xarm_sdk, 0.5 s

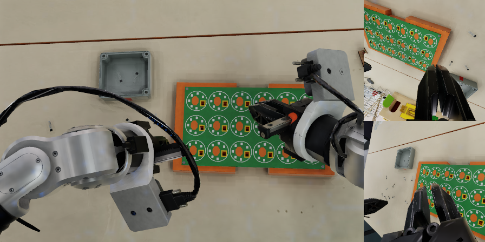R 333 -59 116, 50 60 -62, 43 -80 -42, 8. L 284 62 107, 22 -31 -92, -16 92 -35, 2. Camera 163 -12 690, 26 9 -96, 1 -100 -8
right.set_servo_cartesian([333.2, -59.0, 115.7, -145.8, -41.2, 4.0])
right.set_gripper_position(86)
left.set_servo_cartesian([283.7, 61.6, 106.6, -159.4, 8.9, -167.0])
left.set_gripper_position(18)

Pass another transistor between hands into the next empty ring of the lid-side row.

right.set_servo_cartesian([315.3, -18.7, 133.8, -136.0, -31.1, 13.2])
right.set_gripper_position(96)
left.set_servo_cartesian([291.4, 44.3, 116.8, -164.0, 18.3, -186.3])
left.set_gripper_position(2)
